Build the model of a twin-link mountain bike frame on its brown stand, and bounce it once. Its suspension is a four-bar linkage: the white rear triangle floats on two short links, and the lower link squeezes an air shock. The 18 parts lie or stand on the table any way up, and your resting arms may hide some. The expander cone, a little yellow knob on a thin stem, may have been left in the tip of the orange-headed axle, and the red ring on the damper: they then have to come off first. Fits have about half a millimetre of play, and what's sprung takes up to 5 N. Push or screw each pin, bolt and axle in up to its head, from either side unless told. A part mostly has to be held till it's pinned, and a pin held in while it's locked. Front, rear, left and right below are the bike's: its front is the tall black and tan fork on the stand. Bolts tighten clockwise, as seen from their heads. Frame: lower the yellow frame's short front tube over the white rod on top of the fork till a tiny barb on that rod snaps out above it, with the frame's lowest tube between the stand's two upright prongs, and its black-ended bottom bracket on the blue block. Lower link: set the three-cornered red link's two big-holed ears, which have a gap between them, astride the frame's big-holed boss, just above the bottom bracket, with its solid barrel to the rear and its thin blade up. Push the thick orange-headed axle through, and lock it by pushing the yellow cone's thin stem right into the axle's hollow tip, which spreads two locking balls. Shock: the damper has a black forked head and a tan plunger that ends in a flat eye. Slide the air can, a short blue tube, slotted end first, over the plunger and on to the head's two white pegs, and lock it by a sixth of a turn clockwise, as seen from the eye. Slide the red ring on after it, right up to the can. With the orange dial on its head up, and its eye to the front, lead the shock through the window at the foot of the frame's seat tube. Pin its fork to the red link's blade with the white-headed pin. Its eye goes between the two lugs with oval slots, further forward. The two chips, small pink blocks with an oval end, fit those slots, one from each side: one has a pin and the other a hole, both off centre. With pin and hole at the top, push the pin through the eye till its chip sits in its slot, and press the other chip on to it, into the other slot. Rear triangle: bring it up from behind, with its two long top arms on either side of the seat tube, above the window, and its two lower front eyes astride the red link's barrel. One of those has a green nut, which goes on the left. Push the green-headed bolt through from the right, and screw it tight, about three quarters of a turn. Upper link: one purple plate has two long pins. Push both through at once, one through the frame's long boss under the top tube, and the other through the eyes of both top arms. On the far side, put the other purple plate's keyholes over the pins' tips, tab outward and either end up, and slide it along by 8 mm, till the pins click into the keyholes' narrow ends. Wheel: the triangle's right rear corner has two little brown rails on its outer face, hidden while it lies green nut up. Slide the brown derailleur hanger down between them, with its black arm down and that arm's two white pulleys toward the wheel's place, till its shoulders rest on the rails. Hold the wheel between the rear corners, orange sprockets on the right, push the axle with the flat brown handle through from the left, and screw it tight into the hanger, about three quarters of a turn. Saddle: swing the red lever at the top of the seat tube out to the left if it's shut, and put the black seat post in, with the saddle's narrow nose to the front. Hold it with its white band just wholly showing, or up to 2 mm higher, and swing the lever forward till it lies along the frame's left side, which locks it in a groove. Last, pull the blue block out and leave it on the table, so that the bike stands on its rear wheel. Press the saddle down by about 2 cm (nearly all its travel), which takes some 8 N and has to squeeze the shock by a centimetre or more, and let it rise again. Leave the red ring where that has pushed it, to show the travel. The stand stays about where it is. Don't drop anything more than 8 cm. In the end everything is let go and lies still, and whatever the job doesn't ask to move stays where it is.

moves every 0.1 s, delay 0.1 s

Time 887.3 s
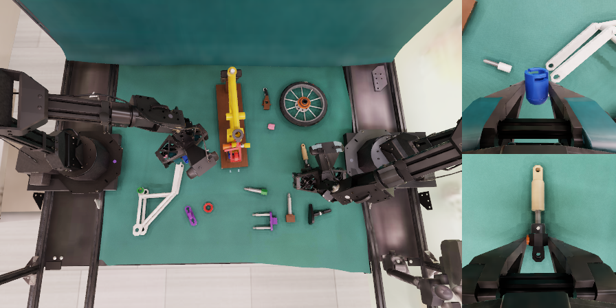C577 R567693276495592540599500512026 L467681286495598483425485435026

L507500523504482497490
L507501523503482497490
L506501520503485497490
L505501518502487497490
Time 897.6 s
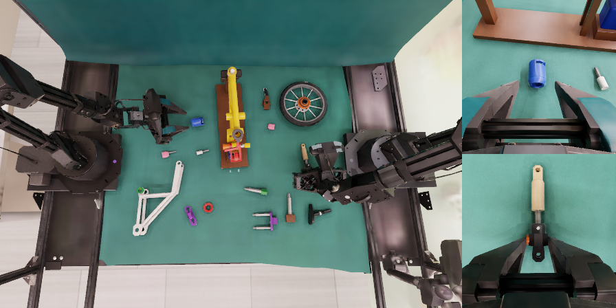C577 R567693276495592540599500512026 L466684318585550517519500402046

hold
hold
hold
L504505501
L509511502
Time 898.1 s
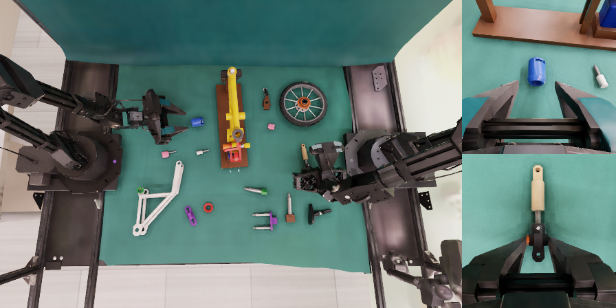C577 R567693276495592540599500512026 L466685318585550517519500402046

L513513502
L517512502
L514507501
L513504502
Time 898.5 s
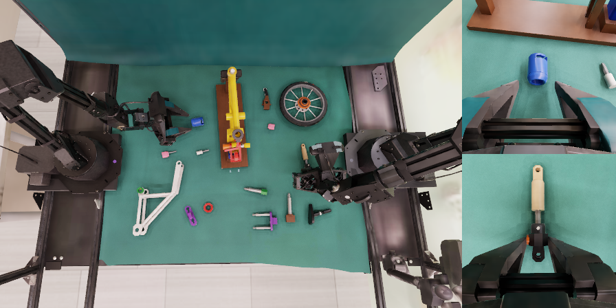C577 R567693276495592540599500512026 L468690318584551517520500402046

L514502502
L514501501
L513501500
L513501501
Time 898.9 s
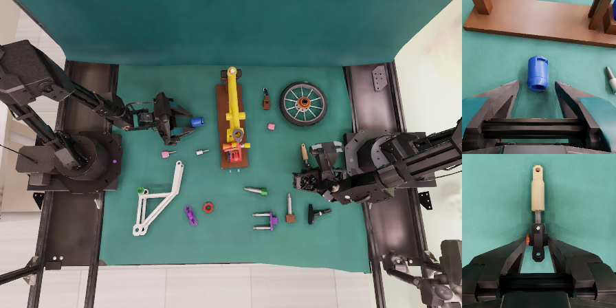C577 R567693276495592540599500512026 L471692319584551517521500402046

L512501501
L511500501
L511499500
L509498500
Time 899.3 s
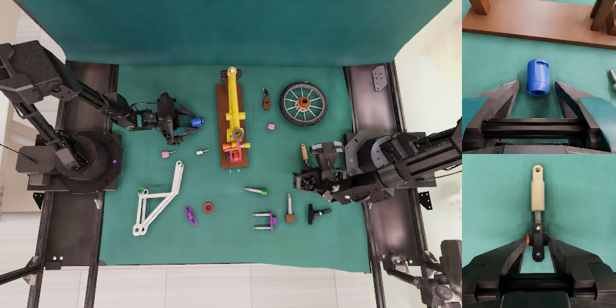C577 R567693276495592540599500512026 L473693320584551518521500402046

L508498500
L507498499
L506497499
L505498499
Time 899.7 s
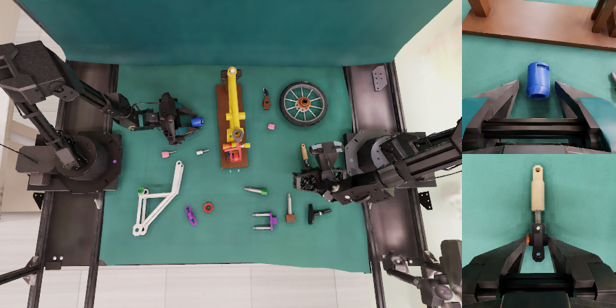C577 R567693276495592540599500512026 L474693320584551518521500402046

L505498498
L505498498
L504498499
L503498500
hold
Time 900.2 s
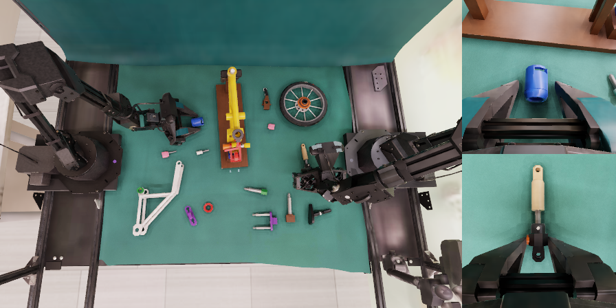C577 R567693276495592540599500512026 L475693320585551517520500402046

hold
hold
L500499500500499500460
L500499500500499500460
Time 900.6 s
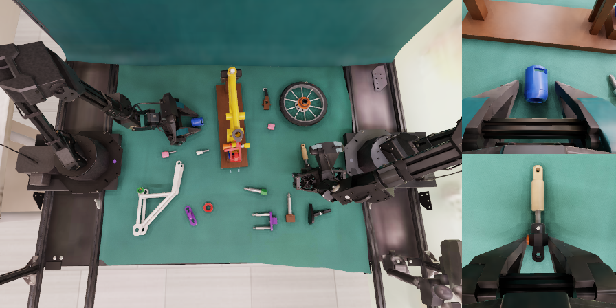C577 R567693276495592540599500512026 L475693319584551517520500402032

L500499501500500500468
L500499500500500500474
L500499501500500500474
L499499501500500500474
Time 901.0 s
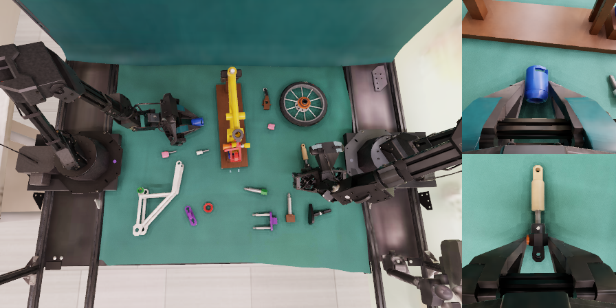C577 R567693276495592540599500512026 L475693319584551517520500402027

hold
hold
hold
hold
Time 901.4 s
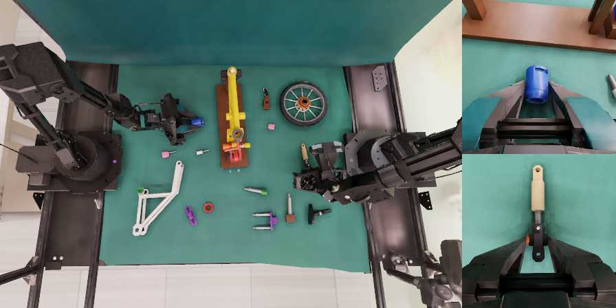C577 R567693276495592540599500512026 L475693319584551517519500402027

R499491500 L500491501
R499481500 L500484501
R490469495499498503490 L501472503501499499490
R480463488497497506490 L501464504502498499490
R471467482495496509490 L504461509505497497490
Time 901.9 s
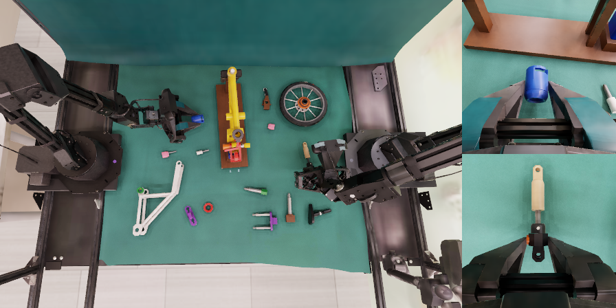C577 R565684276493592539599502513026 L476684321585549519521501402027

R467473478495495511490 L507463513507496495490
R465476476495494512490 L510465515507496494490
R460472471494493514490 L513456517508495492490
R455467467493492516490 L514447519510494490490
